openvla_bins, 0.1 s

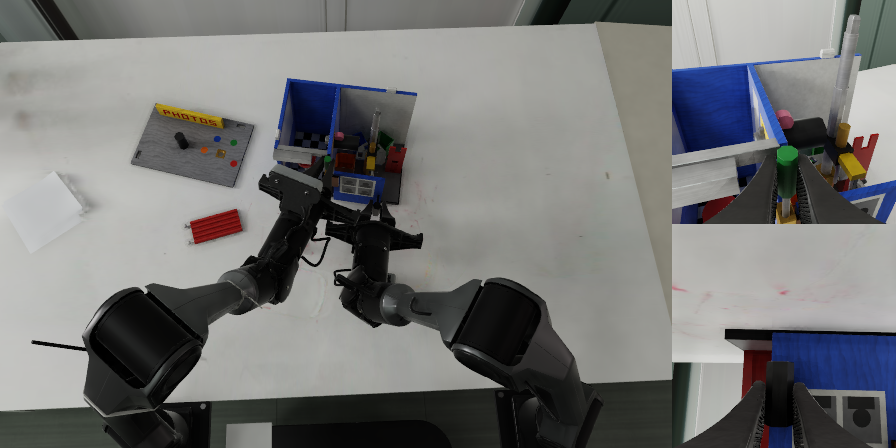R 73 -25 976, 12 -63 77, -99 -14 4, 15. L -16 -92 880, 37 -78 51, 93 36 -13, 10. Camera 957, 1 -35 -94

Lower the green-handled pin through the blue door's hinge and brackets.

128 129 128 128 128 128 0 128 129 129 128 128 128 0
